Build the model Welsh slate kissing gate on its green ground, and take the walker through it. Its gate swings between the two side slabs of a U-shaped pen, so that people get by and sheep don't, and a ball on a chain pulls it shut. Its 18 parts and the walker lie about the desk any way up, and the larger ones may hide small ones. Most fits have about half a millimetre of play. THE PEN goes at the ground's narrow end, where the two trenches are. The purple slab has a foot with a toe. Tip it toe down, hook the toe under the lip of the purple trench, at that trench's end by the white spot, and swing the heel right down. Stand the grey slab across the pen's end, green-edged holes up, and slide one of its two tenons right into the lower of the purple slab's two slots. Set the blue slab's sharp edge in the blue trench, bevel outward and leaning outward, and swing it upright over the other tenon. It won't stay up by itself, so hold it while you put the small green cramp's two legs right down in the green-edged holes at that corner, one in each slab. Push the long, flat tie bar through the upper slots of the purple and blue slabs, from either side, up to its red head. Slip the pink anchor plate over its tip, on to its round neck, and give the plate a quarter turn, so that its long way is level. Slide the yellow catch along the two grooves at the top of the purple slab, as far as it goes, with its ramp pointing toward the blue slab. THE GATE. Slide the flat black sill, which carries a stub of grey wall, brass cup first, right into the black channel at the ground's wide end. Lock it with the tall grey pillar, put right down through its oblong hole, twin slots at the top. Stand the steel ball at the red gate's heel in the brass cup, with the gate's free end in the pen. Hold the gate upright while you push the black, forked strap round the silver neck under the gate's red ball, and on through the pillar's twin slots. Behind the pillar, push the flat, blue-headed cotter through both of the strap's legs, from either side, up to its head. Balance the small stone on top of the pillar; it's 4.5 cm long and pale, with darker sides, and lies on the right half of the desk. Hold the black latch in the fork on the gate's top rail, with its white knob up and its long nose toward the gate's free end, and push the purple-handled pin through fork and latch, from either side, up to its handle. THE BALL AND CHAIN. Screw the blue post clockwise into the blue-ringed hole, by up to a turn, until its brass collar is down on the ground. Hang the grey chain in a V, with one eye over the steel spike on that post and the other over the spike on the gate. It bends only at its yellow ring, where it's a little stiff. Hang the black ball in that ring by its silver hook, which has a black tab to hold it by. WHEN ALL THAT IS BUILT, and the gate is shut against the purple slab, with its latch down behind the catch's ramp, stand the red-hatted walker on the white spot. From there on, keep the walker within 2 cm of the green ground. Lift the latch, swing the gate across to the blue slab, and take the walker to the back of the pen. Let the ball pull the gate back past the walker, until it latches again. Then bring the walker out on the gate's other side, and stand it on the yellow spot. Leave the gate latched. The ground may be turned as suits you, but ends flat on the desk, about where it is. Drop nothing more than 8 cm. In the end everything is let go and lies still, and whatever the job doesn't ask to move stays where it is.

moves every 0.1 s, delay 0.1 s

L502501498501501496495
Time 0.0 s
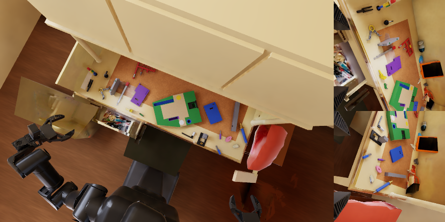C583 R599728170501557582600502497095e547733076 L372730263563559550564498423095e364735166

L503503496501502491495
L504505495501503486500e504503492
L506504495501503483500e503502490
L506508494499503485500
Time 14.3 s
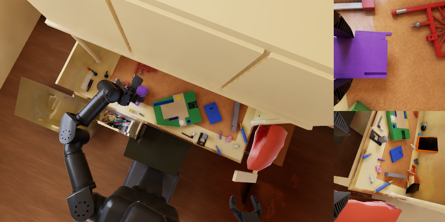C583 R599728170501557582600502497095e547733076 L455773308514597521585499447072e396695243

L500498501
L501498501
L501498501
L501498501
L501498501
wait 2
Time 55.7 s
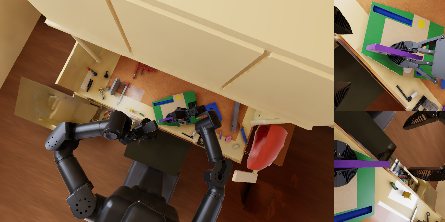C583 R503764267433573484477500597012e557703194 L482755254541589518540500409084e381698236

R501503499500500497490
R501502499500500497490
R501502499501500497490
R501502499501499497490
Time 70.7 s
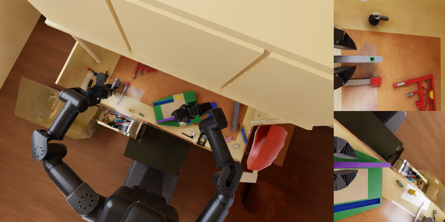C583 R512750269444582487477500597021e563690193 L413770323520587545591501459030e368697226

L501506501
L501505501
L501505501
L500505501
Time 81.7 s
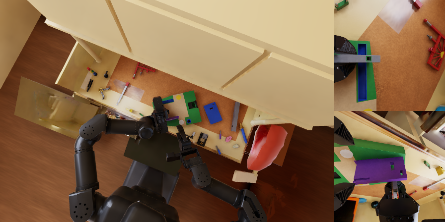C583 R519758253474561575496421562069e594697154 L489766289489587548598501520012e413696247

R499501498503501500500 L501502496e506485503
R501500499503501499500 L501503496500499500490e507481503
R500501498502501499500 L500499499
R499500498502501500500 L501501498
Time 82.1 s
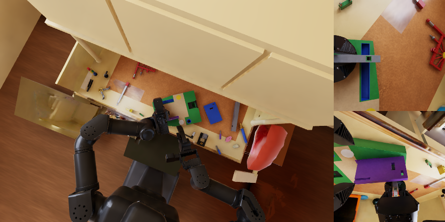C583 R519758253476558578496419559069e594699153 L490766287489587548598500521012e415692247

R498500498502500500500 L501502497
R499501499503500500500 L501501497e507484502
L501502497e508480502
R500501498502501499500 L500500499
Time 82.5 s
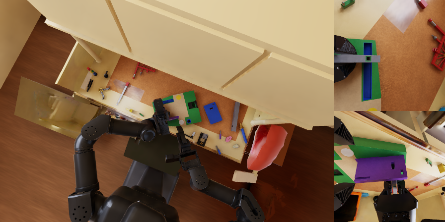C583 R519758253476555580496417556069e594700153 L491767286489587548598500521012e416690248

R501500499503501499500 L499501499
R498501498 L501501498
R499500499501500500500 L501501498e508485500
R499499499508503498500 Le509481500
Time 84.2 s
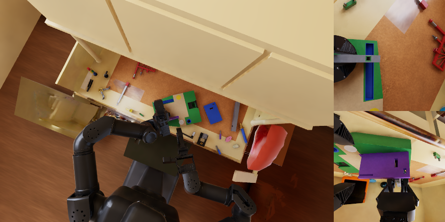C583 R519758252485540591495408539069e591708155 L490767285489587548598501522012e420680248

L500501497e507492499
L501500497
L500500496
L501501496
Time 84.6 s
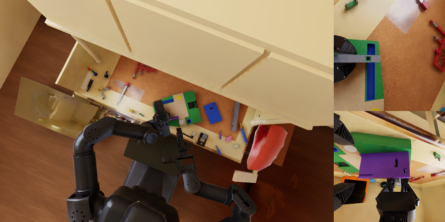C583 R519758252485539591495408539069e591708155 L491767284489587548598500522012e422679248

L501501497
L500500498
hold
hold
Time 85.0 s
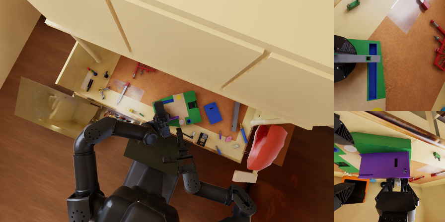C583 R519758252485539591495408539069e591708155 L491767283489587548598501522012e422679248

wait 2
L500501498
L500501497
L501501496
L501501496
L500501497
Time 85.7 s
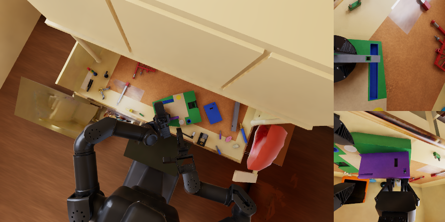C583 R519758252485540591495408539069e591708155 L491767282489587548598500522012e422678248

hold
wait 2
L499501499500499501514
L499501499500499501510
L500501500500500500508
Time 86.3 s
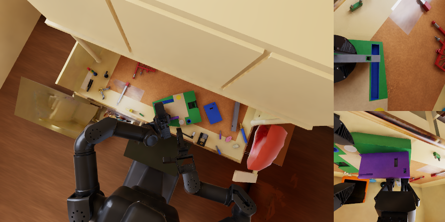C583 R519758252485540591495408539069e591708155 L491767281488587548597501522016e423678248

hold
hold
hold
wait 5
R503497501499502503524 L501494497
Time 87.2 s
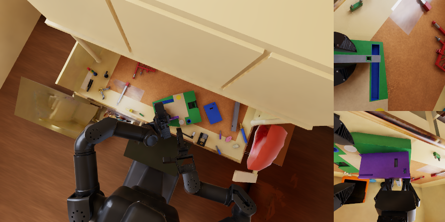C583 R519758252485540591495408539069e591708154 L491767281488587548597501522021e423678248

R506494502497503506524 L502489494
R509494504497504507519 L503486493
R509496504497505507508 L502486493
R509497503496505507500 L502485493
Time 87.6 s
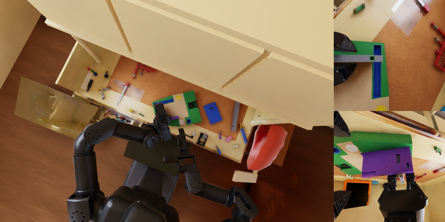C583 R521757253486542590504410543093e591708152 L491764279488587548597501522021e423677247

R510496504496505507500 L503485494
R507497503498503505500 L502490496
R508498503498503504500 L502490496
R512500504497504505500 L501488494e502488498
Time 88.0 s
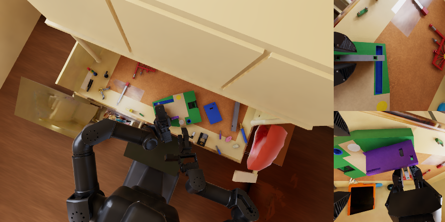C583 R523756254486545588515413547094e592710150 L492759277488587548597501522021e423674247

R514499506497505506500 L502485493e502486498
R515500505497505506500 L503485493
R513498504498504506500 L502487494
R515499505497504505500 L503489495
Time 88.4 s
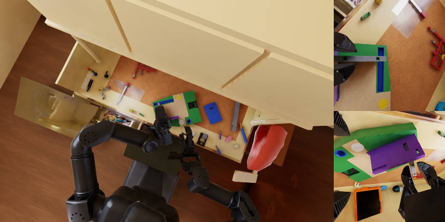C583 R527756255487548587525417550094e592710147 L492755274488587548597501523021e423671247

R516500506497504505500 L502491496
R517500506497505506500 L501492496
R518501505497505506500 L501492497
R518500506497504506500 L502493497
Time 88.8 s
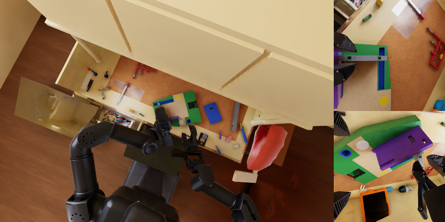C583 R532756257488551585534422552094e593710145 L493751272488587548597501522021e423669246

R518501506497504505500 L501495498
R518501506498504505500 L501497499
R517502505497504505500
R519502505497504505500
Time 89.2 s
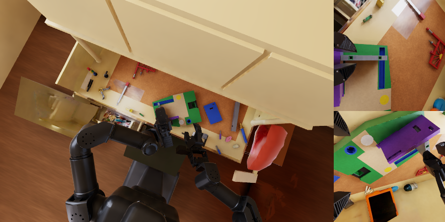C583 R538756259487553584543427553094e594709142 L493750272488587548597501522021e423668246

R517500506498504505500
R517502505497504504500e500503495 Le502494499
R516502504497503504500 Le502494499
R516501505498504505500
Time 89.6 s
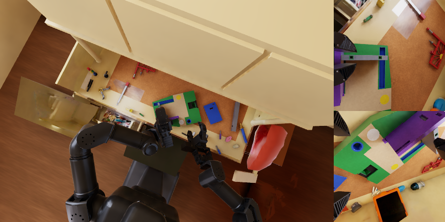C583 R544757261487556582550432554094e594709141 L493750272488587548597501522021e423667246

R517502505498504505500
R518502505497504504500
R518503504497504504500
R517501505498504505500
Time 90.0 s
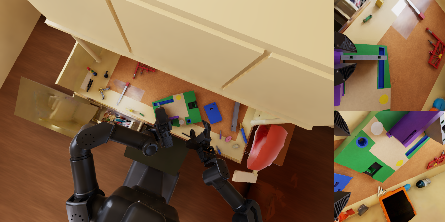C583 R549758262487558580557438554094e594709140 L493750272488587548597501522021e423667246

R513501503498503503500
R514502503498502503500
R515502504498503505500
R519502505498504505500
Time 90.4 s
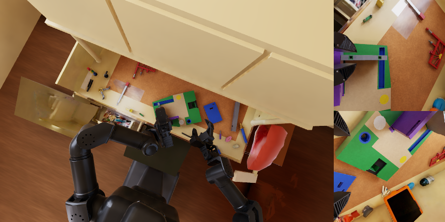C583 R554759264486560579563443553094e594709140 L493750272488587548597501522021e423667246

R517503504497504504500
R518503504497504504500
R517502505497503505500
R511500504499502504500
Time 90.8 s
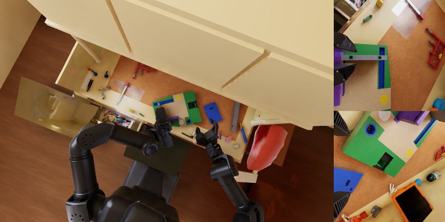C583 R560760265486562577569450553094e595709140 L493750272488587548597501522021e423667246

R512500504499503503500
R513502504498504505500
R516503505497504505500
R516503505497503505500
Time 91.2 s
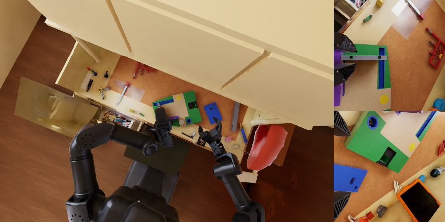C583 R564761266486563576574456551094e594709140 L493750272488587548597501522021e423667246

R515502505498504506500e497506502
R514500505498504505500e497506502
R513504504497504505500
R515504504497504506500
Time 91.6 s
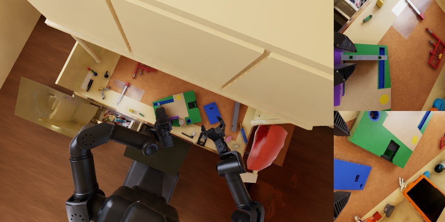C583 R569763268484565574579463549094e594711141 L493750272488587548597501522021e423667246

R516504504497504506500
R516503505497504506500
R513502506498504506500
R513503506497505506500
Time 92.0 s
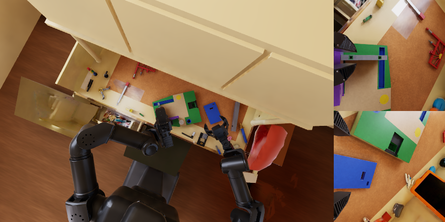C583 R575765269482568572584473546094e593711143 L493750272488587548597501522021e423667246

R512504505497505507500
R512503505497505507500
R511503505497504506500
R509502505498503505500
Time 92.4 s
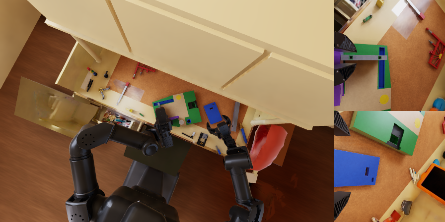C583 R579768271480569569589483542094e592712146 L493750272488587548597501522021e423667246

R508502504498504505500
R507503504498504505500
R505502505498503505500
R505502504498503504500
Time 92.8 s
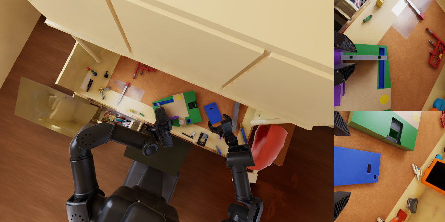C583 R581770272478570568592491539094e591713148 L493750272488587548597501522021e423667246

R505501504499503504500
R504502504499502504500
R504502503499502503500
R503500503
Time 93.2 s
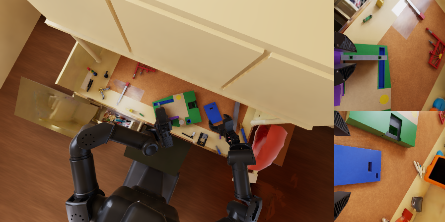C583 R582772273477571567593497536094e590714151 L493750272488587548597501522021e423667246

R503500503
R502500503
R501500503
R501501503500501501500
